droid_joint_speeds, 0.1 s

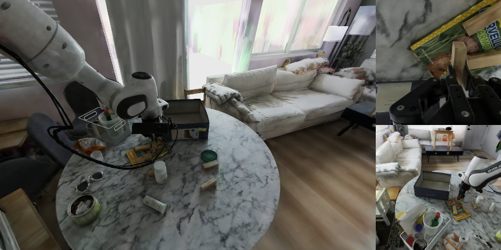R joints -27 27 21 -116 -2 150 -46, 630 -51 84, 13 12 -98, -61 79 2, 16. Camera 239 -525 582, 68 47 -57, 57 -82 0

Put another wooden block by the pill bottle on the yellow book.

[0.00, 0.12, 0.00, 0.03, -0.01, 0.06, -0.08, 1.00]
